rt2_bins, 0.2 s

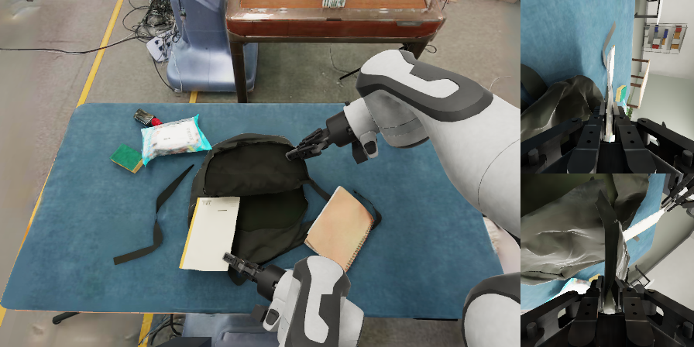R 547 -112 226, -17 81 -56, -76 25 60, 11. L 301 52 120, 45 81 -36, 9 36 93, 6. Camera 215 -40 855, 40 2 -91, 0 -100 -2

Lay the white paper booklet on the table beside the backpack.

0 128 129 128 130 128 128 255 130 149 134 128 128 133 254
